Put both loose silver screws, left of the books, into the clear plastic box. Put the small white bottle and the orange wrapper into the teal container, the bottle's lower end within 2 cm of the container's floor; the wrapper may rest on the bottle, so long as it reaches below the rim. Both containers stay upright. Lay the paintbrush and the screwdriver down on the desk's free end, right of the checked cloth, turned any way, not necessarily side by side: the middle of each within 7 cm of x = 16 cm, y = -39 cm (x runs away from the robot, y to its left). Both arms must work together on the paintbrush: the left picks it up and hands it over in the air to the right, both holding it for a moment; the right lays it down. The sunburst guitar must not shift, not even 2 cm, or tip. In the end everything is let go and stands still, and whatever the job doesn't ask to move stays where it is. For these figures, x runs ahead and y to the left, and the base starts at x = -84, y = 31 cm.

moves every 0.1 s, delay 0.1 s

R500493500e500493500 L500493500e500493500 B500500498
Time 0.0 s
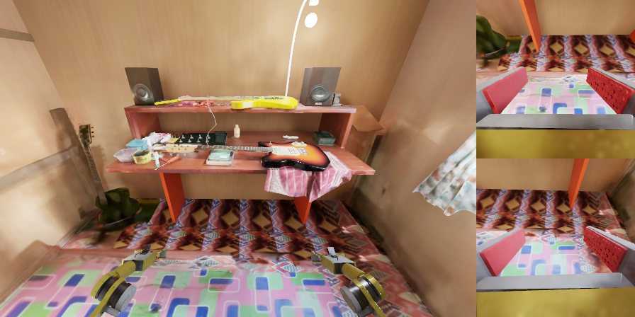C528 R606708379503569573600496500085e610648239 L395704381499566575600501500085e390648239 E500528

R503486500e501486500 L502486499e501486499
R503482500e501482500 L502483499e501483499
R503482500e500482500 L501483499e501483499
R503482500e500483500 L501483499e501483499
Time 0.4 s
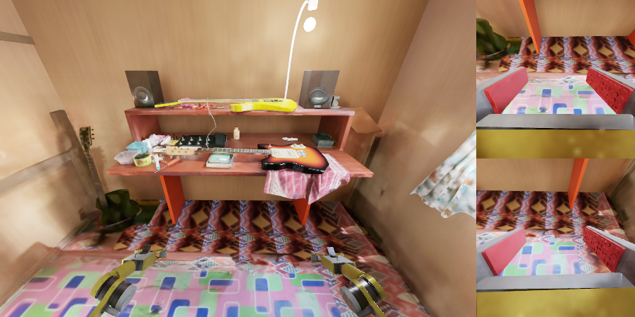C528 R606705378503569573600496499084e609645238 L395701382500566575600501500084e389645239 E500528

R503482499e501482500 L501483499e501483500
R502482499e501482500 L501483499e501482500
R502482500e501482500 L501483500e501482500
R502482500e500483500 L500483500e501483500
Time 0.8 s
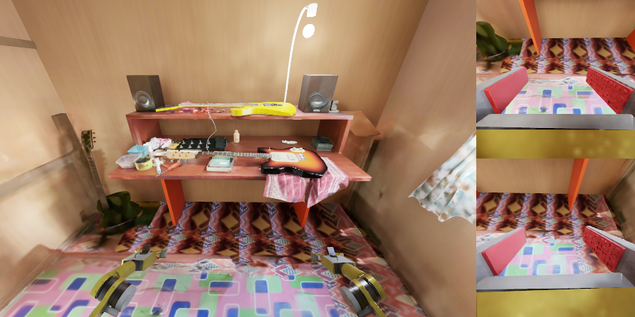C528 R606708378503569573600496499084e609648238 L395704381500566575600501499084e389648239 E500528

R503482500e500483500 L500482500e501483500
R502482500e501482500 L501482500e500483500
R502483500e501482500 L501483499e500482499
R503483500e500482500 L501483500e500482500
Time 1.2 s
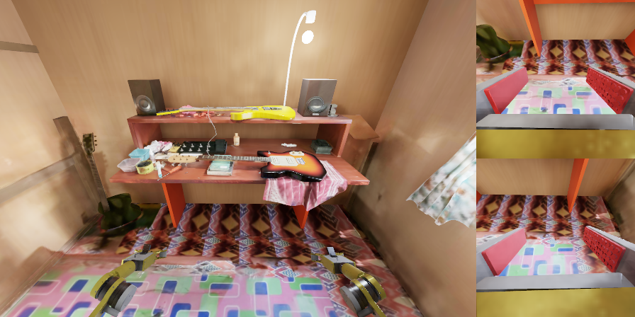C528 R608703380502569573600496500084e612644239 L397700381499566575600501500084e392644239 E500528

R502482500e500483500 L500483500e500483500
R502482500e501483500 L500482500e501483500
R503482500e501482500 L501483500e501483500
R503482500e500482500 L501483499e500482499
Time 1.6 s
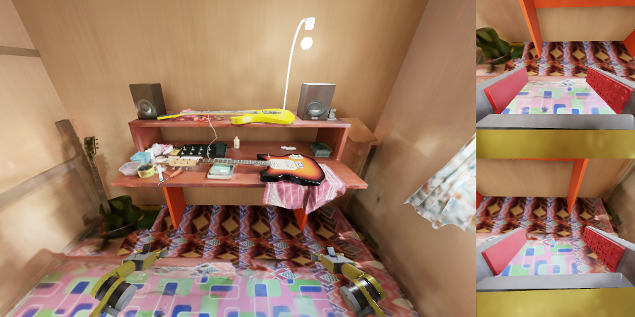C529 R608711377502569573600496500084e612651237 L396707378499566575600501500084e392651236 E500528

R502482500e500482500 L500482499e500482499
R502482499e501483499 L500482500e500483500
R502482499e501483500 L500483500e500483500
R502483500e501482500 L501483500e501483500
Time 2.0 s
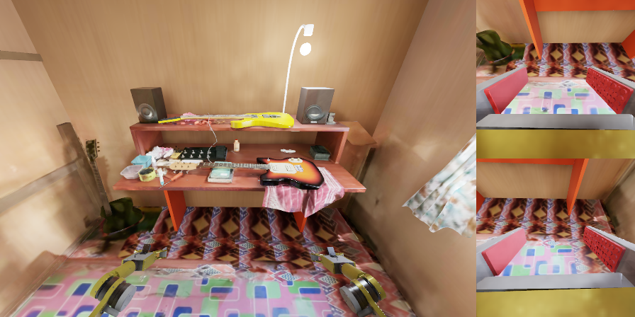C528 R608707378503569573600496499084e611647238 L397703381500566575600501499084e391647239 E500528

R503482500e500482500 L501483500e501482500
R503482500e500482500 L500483500e500483500
R502483500e501483500 L500482500e500483500
R502483500e501483500 L501482500e500483500
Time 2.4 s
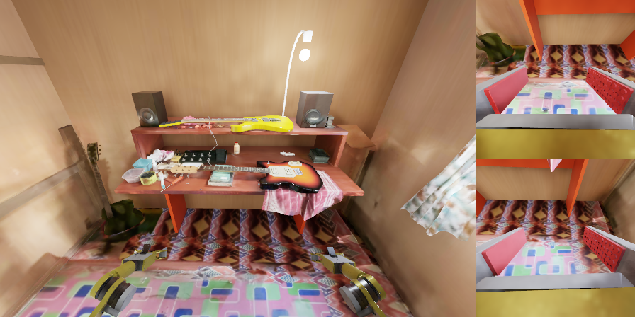C528 R608705380502569573600496501084e612645239 L396701380499566575600501501084e392645238 E500528

R502482500e500482500 L501483500e500482499
R502482499e500482500 L500483499e501482499
R503482499e501482499 L500482499e501483499
R503482500e501483500 L500482500e500483500
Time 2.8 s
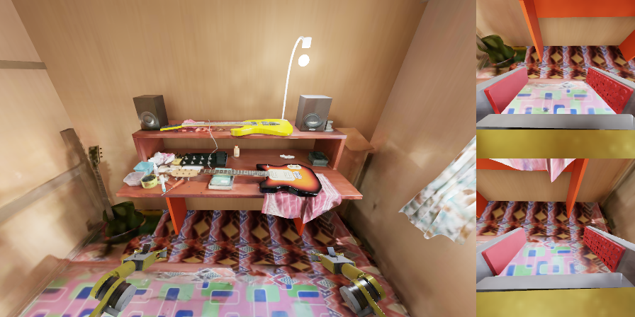C528 R611707381503569573600496499084e614647240 L400703384499566575600501500084e394647241 E500528

R502482500e501483500 L501483500e500483500
R502483500e500482500 L501483500e500482500
R503483500e500482500 L500483500e500482500
R503482500e501482500 L500482500e501483500
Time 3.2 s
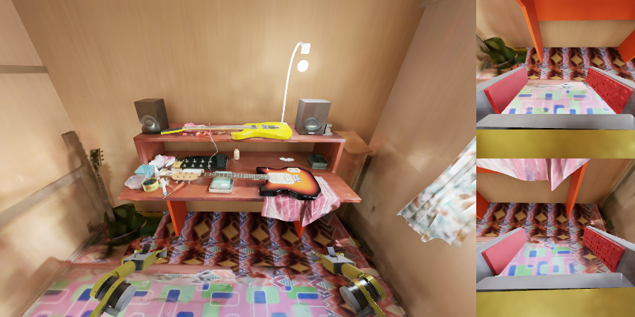C529 R608705379503569573600496500084e612645239 L397701381499566575600501500084e392645239 E500528

R502482500e501483500 L501482500e501483500
R502482500e500482500 L501483500e500483500
R502482499e500482499 L500483500e500482500
R503482499e501482499 L500482500e500482499
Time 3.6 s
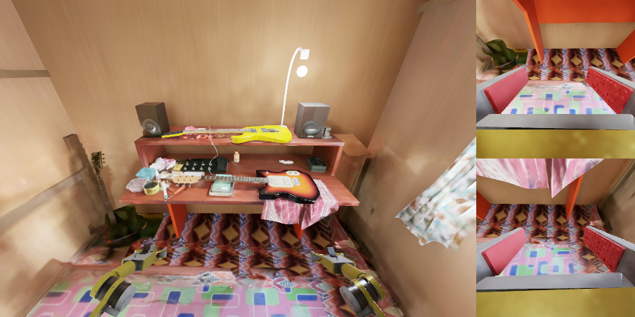C528 R609705383502569573600496500084e613645242 L398702384499566575600501500084e393645242 E500528

R503482500e501483500 L500482500e500483500
R502482500e501483500 L500483499e501483499
R502482500e500482500 L501483499e501483499
R503490500e500489500 L501490500e500489500
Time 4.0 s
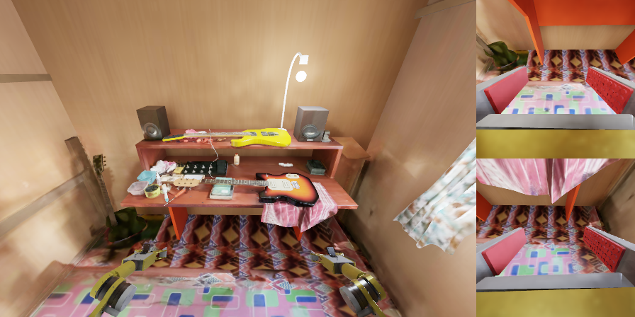C528 R608704377503569573600496499084e611645236 L397700380500566575600501499084e391645238 E500528

R503497500e501496500 L500496500e500496500
R503499499e501500500 Le500500500
R502499499e500500500 Le500500500
Re500500500 Le501500500
R503499500
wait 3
E500603
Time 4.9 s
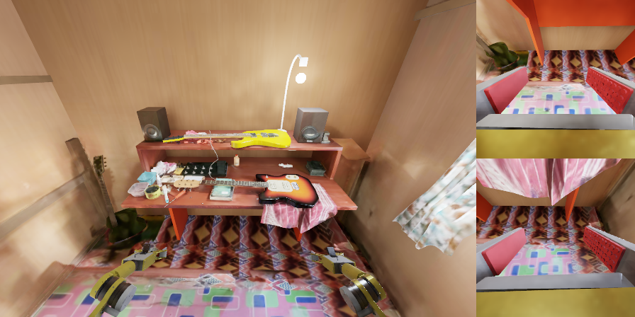C528 R609710378503569573600496499084e612650238 L397706381499566575600501500084e392650239 E500531

E500603
E500556
E500513
hold
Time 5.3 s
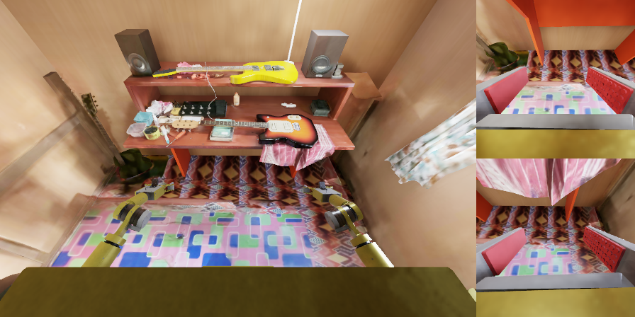C548 R610704383502569573600496500084e614645242 L399701383499566575600501501084e395645241 E500548

hold
R497497500499504503500 L509497495498497498495
R494494499497507506500 L517494491496493497495
R487486498494514512494e491500516 L536488483492486494488
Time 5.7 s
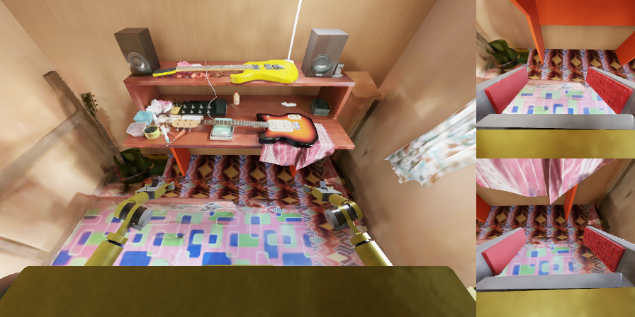C548 R611704382504570571600498496084e612645244 L401700382497568573600500504082e400645242 E500549

R482480497492521516494e483500524 L551483475488480491491
R479475499493522517491 L559479474487479489486e559491521
R477475499492523519495 L562479473486478488492e539489529
R476475499491524520494e473492537 L560477473487479490486
